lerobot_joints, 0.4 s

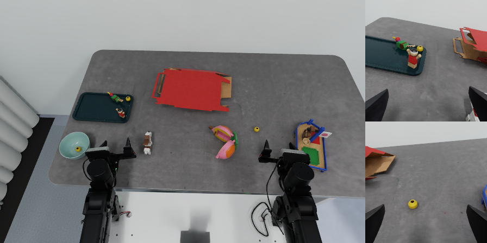R joints 1 2 2 -12 2 6, 239 -308 120, 97 -3 -24, -5 -99 -9, 88. L joints 2 1 0 -11 3 -11, 239 304 109, 97 1 -24, 6 -98 18, 88. Camera -137 34 872, 53 2 -85, 3 -100 -1
{"right_j1.pos": 0.6, "right_j2.pos": 2.1, "right_j3.pos": 2.1, "right_j4.pos": -12.2, "right_j5.pos": 2.3, "right_j6.pos": 6.0, "right_grip.pos": 100, "left_j1.pos": 2.4, "left_j2.pos": 1.4, "left_j3.pos": 0.0, "left_j4.pos": -10.9, "left_j5.pos": 2.9, "left_j6.pos": -10.8, "left_grip.pos": 100}

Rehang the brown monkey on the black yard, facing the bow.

{"right_j1.pos": -5.6, "right_j2.pos": 18.2, "right_j3.pos": 10.2, "right_j4.pos": -12.1, "right_j5.pos": -0.8, "right_j6.pos": 12.4, "right_grip.pos": 93, "left_j1.pos": 2.4, "left_j2.pos": 1.4, "left_j3.pos": 0.0, "left_j4.pos": -10.9, "left_j5.pos": 2.9, "left_j6.pos": -10.8, "left_grip.pos": 100}
